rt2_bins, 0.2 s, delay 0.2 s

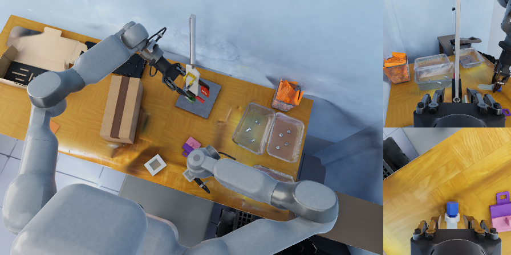R 335 -173 21, 15 -9 -98, 49 87 0, 47. L 553 -28 205, -28 -85 -45, -95 32 -2, 46. Camera 123 -169 1282, 26 9 -96, 31 -95 0

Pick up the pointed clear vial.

0 128 128 128 128 128 128 246 128 128 128 128 128 128 123
